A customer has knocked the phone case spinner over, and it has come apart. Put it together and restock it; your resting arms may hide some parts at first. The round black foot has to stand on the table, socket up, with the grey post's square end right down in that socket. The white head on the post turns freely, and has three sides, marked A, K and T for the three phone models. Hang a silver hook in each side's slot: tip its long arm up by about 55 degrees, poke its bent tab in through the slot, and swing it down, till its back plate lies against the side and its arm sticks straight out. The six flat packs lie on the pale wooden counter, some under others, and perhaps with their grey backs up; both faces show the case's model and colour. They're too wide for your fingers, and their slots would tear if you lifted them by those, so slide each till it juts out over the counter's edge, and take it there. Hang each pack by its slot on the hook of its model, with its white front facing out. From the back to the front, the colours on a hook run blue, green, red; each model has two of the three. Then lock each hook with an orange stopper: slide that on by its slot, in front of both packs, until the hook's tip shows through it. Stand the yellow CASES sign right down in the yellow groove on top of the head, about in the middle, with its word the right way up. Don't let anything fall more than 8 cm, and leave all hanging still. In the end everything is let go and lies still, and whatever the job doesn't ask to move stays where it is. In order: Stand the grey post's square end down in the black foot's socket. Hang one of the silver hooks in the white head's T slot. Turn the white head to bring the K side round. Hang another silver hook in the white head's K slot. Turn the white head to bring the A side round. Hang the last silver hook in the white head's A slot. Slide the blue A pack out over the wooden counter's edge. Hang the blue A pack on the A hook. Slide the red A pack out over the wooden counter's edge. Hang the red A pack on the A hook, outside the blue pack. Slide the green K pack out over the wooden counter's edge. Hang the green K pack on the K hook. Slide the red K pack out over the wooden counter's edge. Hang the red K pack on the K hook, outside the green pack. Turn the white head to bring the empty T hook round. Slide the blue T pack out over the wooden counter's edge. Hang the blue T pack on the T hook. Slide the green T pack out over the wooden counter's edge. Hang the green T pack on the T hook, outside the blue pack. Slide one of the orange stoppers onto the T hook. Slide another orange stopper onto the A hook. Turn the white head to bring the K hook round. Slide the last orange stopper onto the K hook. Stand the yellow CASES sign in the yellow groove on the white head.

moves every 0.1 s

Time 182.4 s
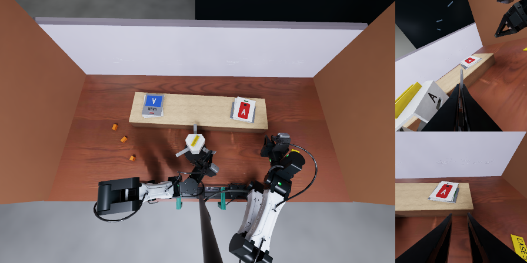C570 R592675305505537593600500494027 L525678286555501583574546451003

L509506493
L507504494
L505502496
L503500498499503499498
L501499498499503499498
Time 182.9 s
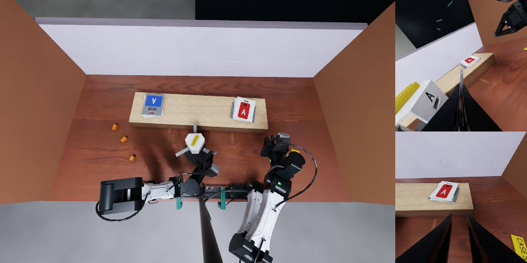C570 R592675305505537593600500494027 L525678286555501584574546451003

L500498498499503499498
L501500497498503500498
L502503497498503501498
L503505497498504502498
L503505497498504501498
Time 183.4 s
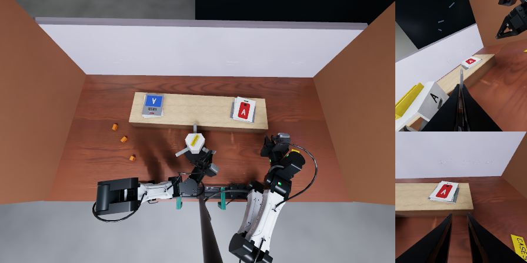C570 R592675305505537593600500494027 L525676286554500584575545452003

L504505496498504501498
L504506496498504501498
L504506496498504501498
L504506496498504501498
L504506496498504501498
L504506496498504501498
L503505496498503501498
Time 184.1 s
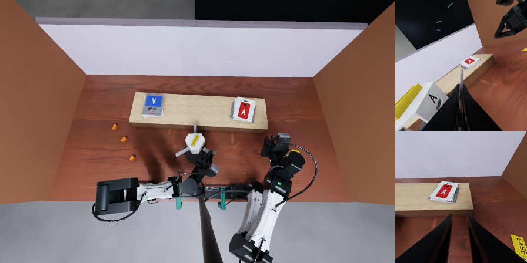C570 R592675305505537593600500494027 L525677285556501583573546450003

L502504497
L501502498
L501502498
L501502498
L501502499
L500502499
L500502499
L500502499
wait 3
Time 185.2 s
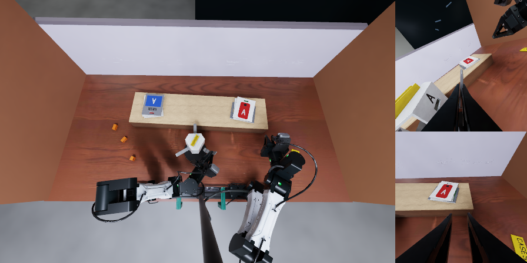C570 R592675305505537593600500494027 L526677285557502582573545449003

hold
hold
hold
L499500500
L498499502500499500498
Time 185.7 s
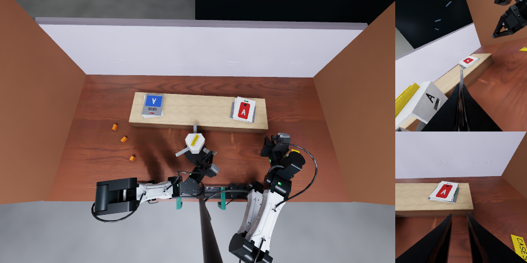C570 R592675305505537593600500494027 L525677285557502582573545448003

L497497504
L497496505500498499498
L497495506
L497496505500497499498
L498496504
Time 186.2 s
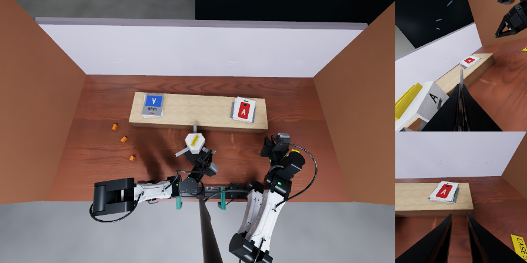C570 R592675305505537593600500494027 L525677286556502583574545449003

L499496503
L500496503
L500496503
L500496503
L500496503
L500496503
L500496503
L500496502
L501496501
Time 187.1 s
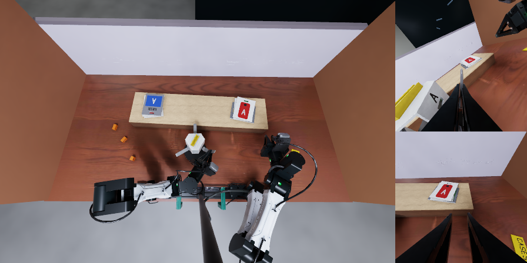C570 R592675305505537593600500494027 L524677287555502583574545450003

L501496501
L501496501
L501496501
L501496501
L501497501
L501498501
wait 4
L499499501
L498499502
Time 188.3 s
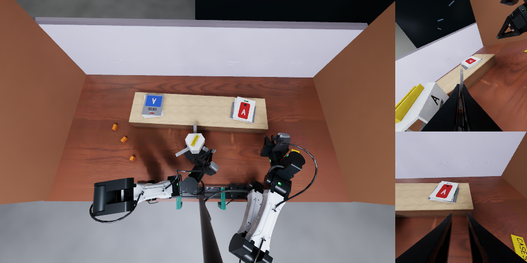C570 R592675305505537593600500494027 L524676287555501584575544450003

L497498503499499500498
L496496503498499500498
L496493502
L496491502498500497498
L496493502
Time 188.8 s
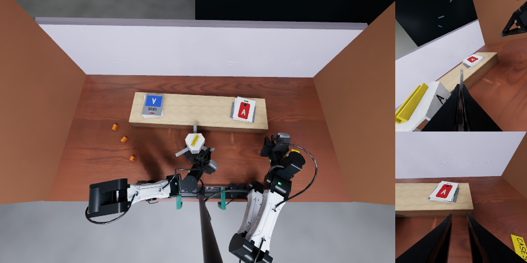C570 R592675305505537593600500494027 L522675289552504585575544452003

L496494502
L497494501
L497495500
L498495500
L498495500
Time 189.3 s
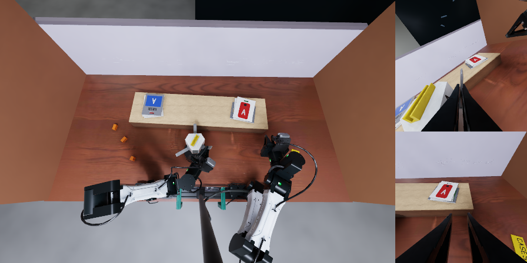C570 R592675305505537593600500494027 L520673290551504586577543452003

L500497499
L501498498
L502500498
L502500498
L501500498
L501500498
L501500498
L501500498
L502500498
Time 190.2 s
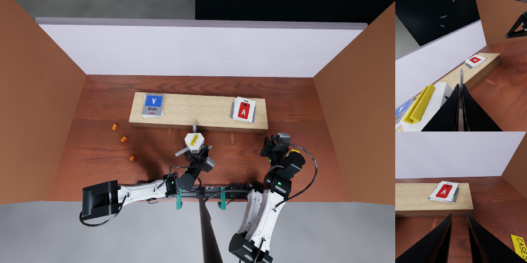C570 R592675305505537593600500494027 L520672290552504585576543452003

L501500498
hold
hold
hold
hold
L500508497502501506498
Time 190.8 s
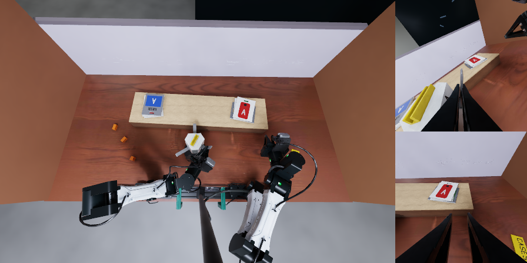C570 R592675305505537593600500494027 L520672290553504585576543451003

L499515495505501512498
L499517495508501517498
L499518497510501520498
L500519497510500522498
L500519496510500523498
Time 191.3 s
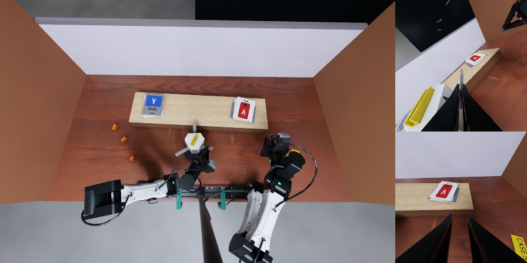C570 R592675305505537593600500494027 L521674290553504584568557454003

L499519496510500523498
L498518497510499523498
L497519498510499523498
L497519498510499523498
L496519498511498523498
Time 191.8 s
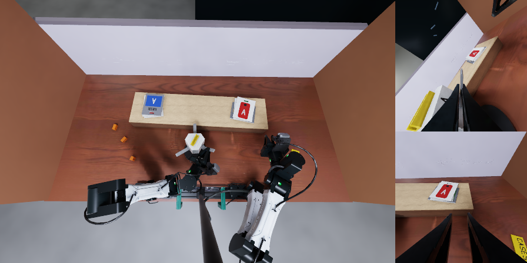C570 R592675305505537593600500494027 L522677289553505584553576462003

L496520498511498523498
L495521499510498523498
L494521499510498524498
L494520498510499523498
L494521498510499523498
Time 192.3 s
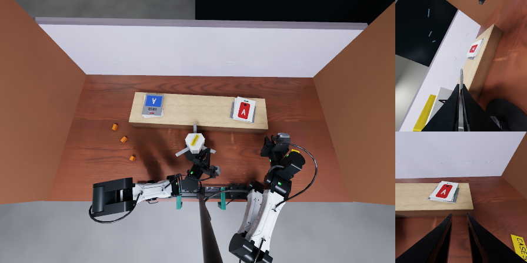C570 R592675305505537593600500494027 L522680289552506585535589472003

L493521498509499521498
L493521499508498520498
L493518499506498515498
L494515499503498511498
L496508500501499506498
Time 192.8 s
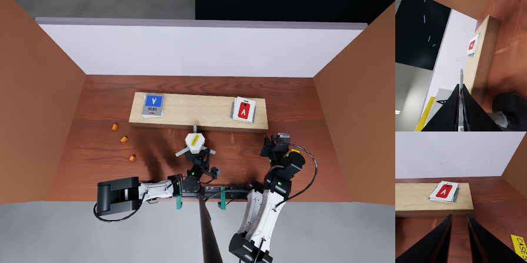C570 R592675305505537593600500494027 L522682289551507586522595479003

L498502501500499503498
hold
hold
hold
hold
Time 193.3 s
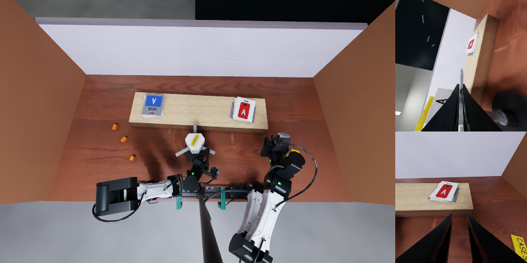C570 R592675305505537593600500494027 L522683289551508586521595479003

hold
hold
L500500500501499500526
L500500500501499500526
L500501500501499500516
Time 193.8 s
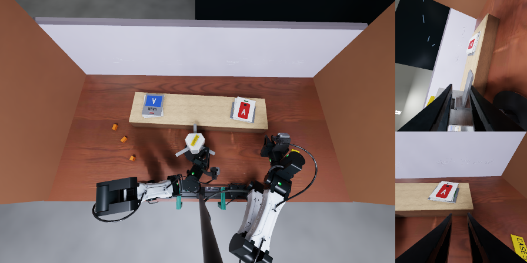C570 R592675305505537593600500494027 L522682289551507586521595479027

L500502500
L500503500
L500503500
L500503500
L500503500
L500502500
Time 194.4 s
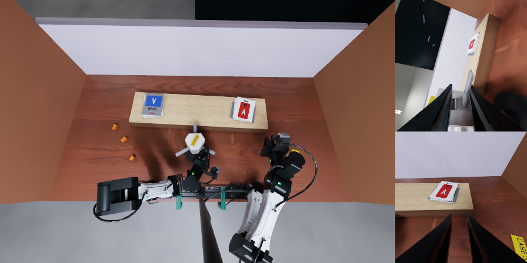C570 R592675305505537593600500494027 L522682289550507586521596480027

L500502500
hold
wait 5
L500503499
L499504498
L497506495
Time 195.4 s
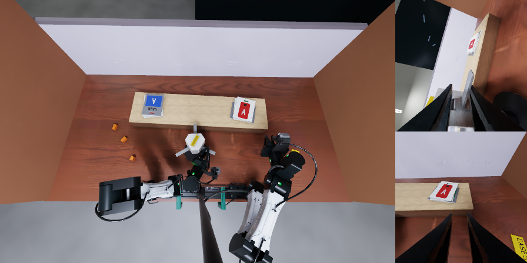C570 R592675305505537593600500494027 L522682289550506586522596480027

L494506491
L491504488498500501500
L487501486498500502500
L486484492495502499500
L487471497492504497500
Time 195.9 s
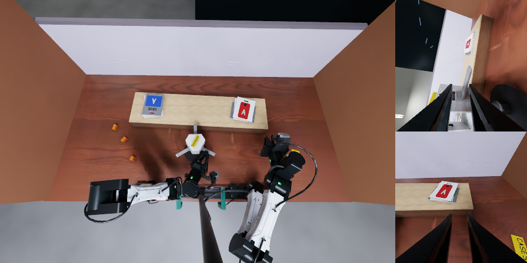C570 R592675305505537593600500494027 L519682285551513585513597478027

L497448506488506489500
L509430512485507483500
L513432519483506482500
L514440522482506484500
L510461528482502488500
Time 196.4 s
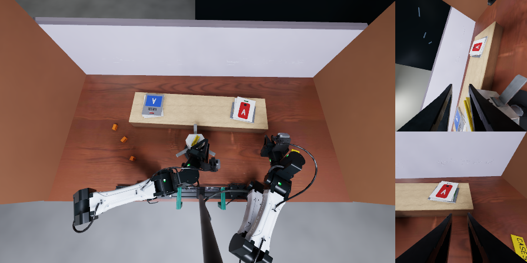C570 R592675305505537593600500494027 L519658294552521582524589462027

L509478532483499492500
L507493526485498495500
L504500528485496496500
L500501532485493497500
L498502534486492497500
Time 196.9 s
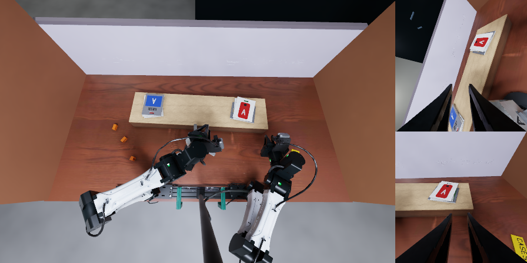C570 R592675305505537593600500494027 L519655308544537582529581449027

L495503535486492496500
L491505536486491496500
L491505534487491496500
L489507533487491495500
L486508533486490495500
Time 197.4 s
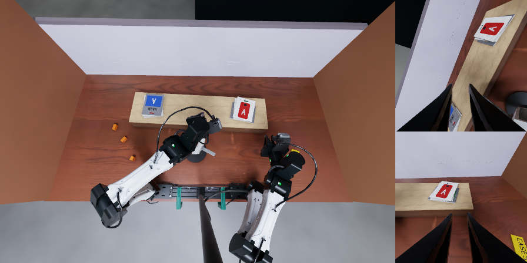C570 R592675305505537593600500494027 L514658324531550581537572441027

L486508532487490495500
L485508531487489494500
L482510531486489494500
L481510529487489494500
L479510528488489493500
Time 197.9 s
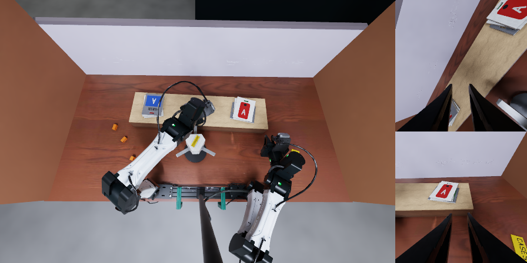C570 R592675305505537593600500494027 L506663338518563576549561437027

L477512527487489492500
L477511526488489493500
L476513525488488492500
L475513524488488492500
L474513522488488492500
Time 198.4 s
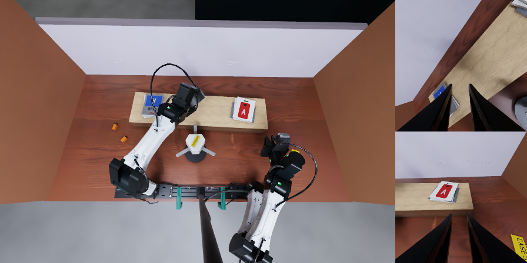C570 R592675305505537593600500494027 L495668350509573568562549439027

L473514521488488492500
L472514520488487491500
L472514518489488491500
L470515517490487491500
L469515515489487490500
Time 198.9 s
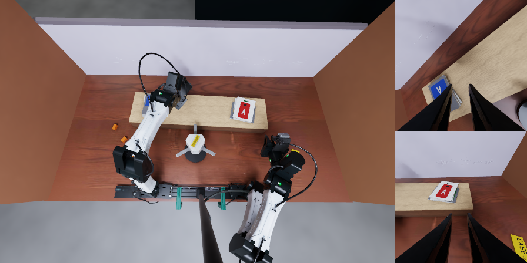C570 R592675305505537593600500494027 L481674358503582558575536445027

L471515514490487491500
L470516513490486490500
L468517511489486490500
L469515510490487490500
L467516509490486490500
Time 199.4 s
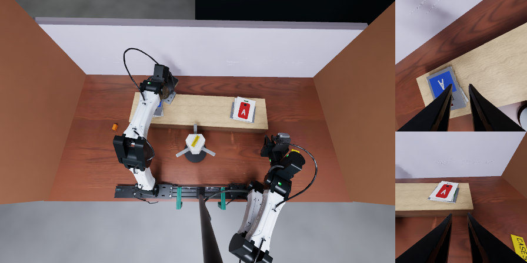C570 R592675305505537593600500494027 L467680364500588547587523457027

L467516507490486490500
L470516506491487490500
L470516505492487490500
L474514502492487490500
L477513501493488491500
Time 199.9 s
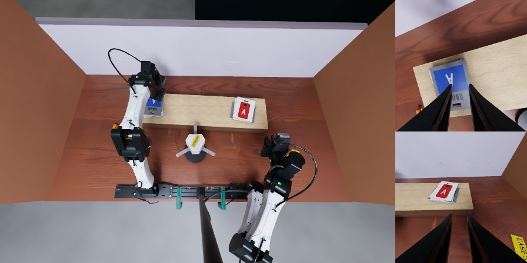C570 R592675305505537593600500494027 L453685367500593537595512471027

L480511501494490491500
L488508500495493493500
L490507499496494494500
L492507498496495494500
L491507498496495494500
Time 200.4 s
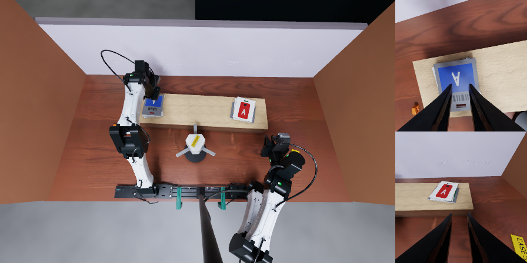C570 R592675305505537593600500494027 L448688368501594533597507478027

L490508498496495494500
L491508498496495495500
L492507497496495495500
L492507498496495495500
L494506498497496495500
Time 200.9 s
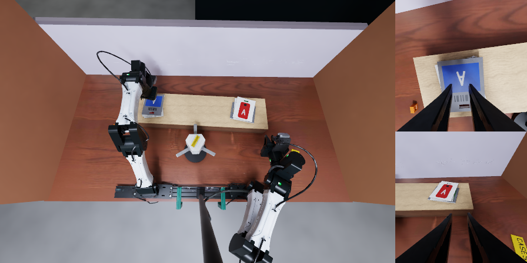C570 R592675305505537593600500494027 L444689368502595531598504482027

L496505498497497496500
L498504497498498496500
L499504497498498496500
L499504497498498496500
L499504497498498496500
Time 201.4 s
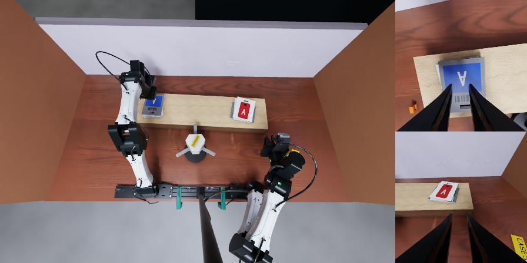C570 R592675305505537593600500494027 L444689368502595531598503483027

L499504497498498497500
L499504497498498497500
L499504497498498497500
L499504497498498497500
L499504497498498497500
L499504497498498497500
L499504497498499498500
L500503498
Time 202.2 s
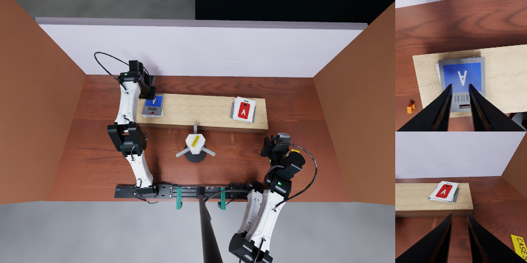C570 R592675305505537593600500494027 L444690368504595530599501485027

L501503498
L501503499
L500502499
L501502499
hold
hold
L500502499
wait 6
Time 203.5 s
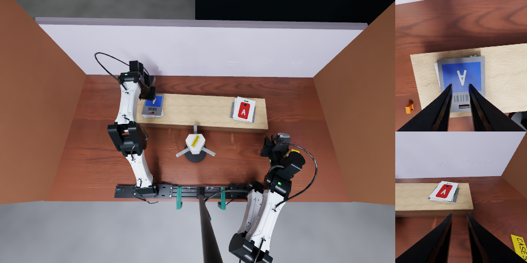C570 R592675305505537593600500494027 L444690367504596529599500485027

hold
hold
L501506500500500500540
L502512501500500500540
L502519501500500500521
L503524499
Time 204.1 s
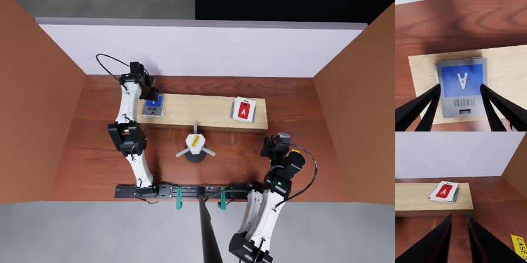C570 R592675305505537593600500494027 L444693368504595530599500485069

L504521497
L504517497
L503514497
L503512497
L503511495499498500500
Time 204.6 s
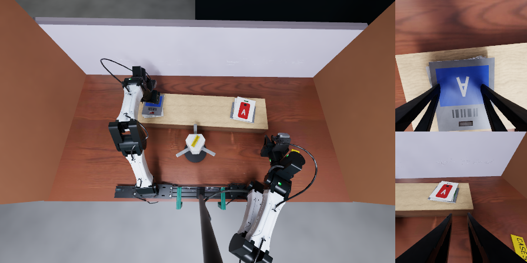C570 R592675305505537593600500494027 L444699368504596529599500485069

L502509492499495500500
L502506489500492500500
L501506486499491500500
L500507483497490501500
L499507481496489501500
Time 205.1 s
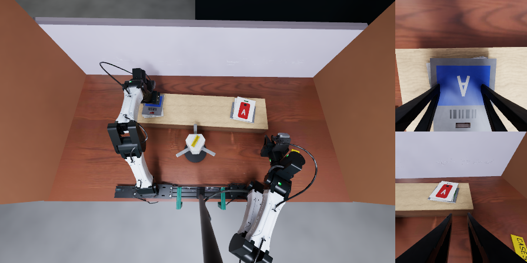C570 R592675305505537593600500494027 L443700367503595532600499494069

L499507480496489501500
L499507481497489501500
L500507484497492501500
L500507486496495501500
L501507488496497502500
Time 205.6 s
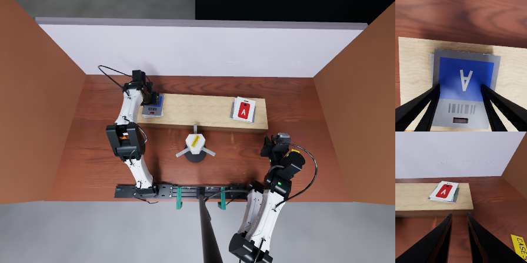C570 R592675305505537593600500494027 L443700365501595532600498502069

L501507488496498502500
L501507488496498502500
L501507488496499502500
L501507488497499502500
L501507489497499502500
L501507488496499502500
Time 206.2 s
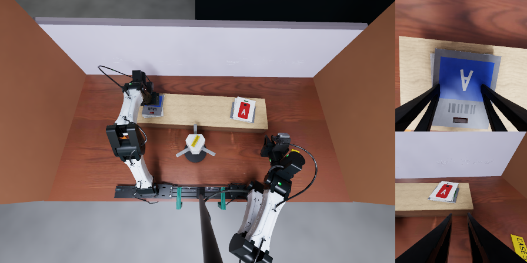C570 R592675305505537593600500494027 L443699365501595533600498503069

L501507488496499502500
L501507489496499502500
L501507489496499502500
L501506489497499502500
L501506490497499502500
L501507488496499502500
L501507488496499502500
L501507489496499502500
L501507489496499502500
L501506489497499502500
L501506490497499502500
L501507488496499502500
L502507489496499502500
L501507489496499502500
L501506489497499502500
L501506489497499502500
L501500491497499502500
L501494493498500501500
L502485501500500501500
L503477511503502501500
L506478530509504501500
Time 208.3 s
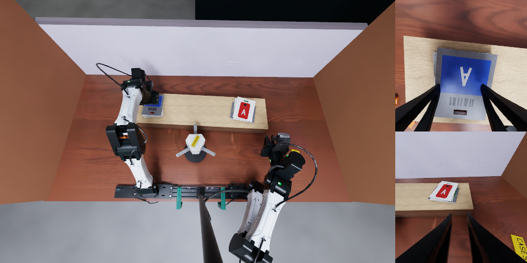C570 R592675305505537593600500494027 L442696366501595532600498503069

L510486539511507501500
L513495536509508501500
L517499538509511502500
L519497541511512502500
L520496546513513502500
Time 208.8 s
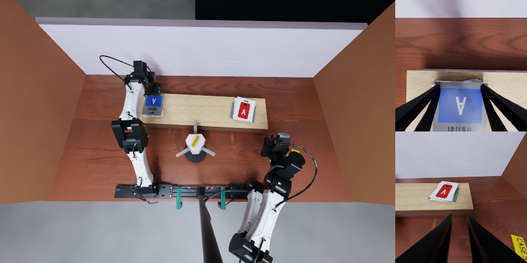C570 R592675305505537593600500494027 L445695381503590543600498495069

L517496531509511501500
L517498530509511501500
L518497534510512502500
L516496528509510502500
L512499513505507502500
